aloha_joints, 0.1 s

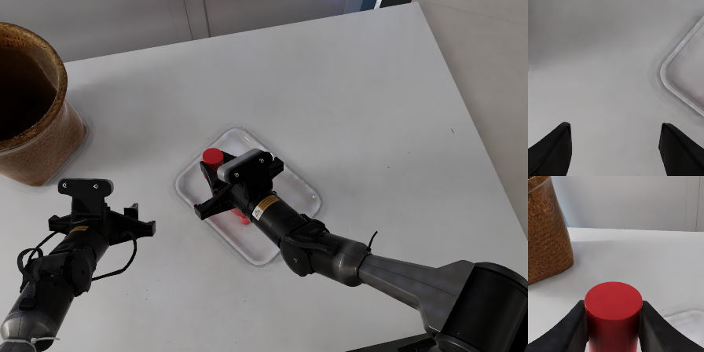R joints 48 103 -52 29 -29 -6, 391 18 185, 82 48 -33, 42 -88 -23, 34. L joints -15 87 -44 -15 13 10, 363 200 136, 61 -16 -77, -26 -96 0, 60. Camera 83 -1 901, 35 -7 -93, -20 -98 0
[-0.263, 1.524, -0.771, -0.255, 0.228, 0.172, 0.60, 0.834, 1.799, -0.914, 0.502, -0.513, -0.104, 0.34]

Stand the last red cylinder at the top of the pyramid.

[-0.263, 1.524, -0.771, -0.255, 0.228, 0.172, 0.61, 0.878, 1.783, -0.759, 0.518, -0.786, -0.230, 0.00]
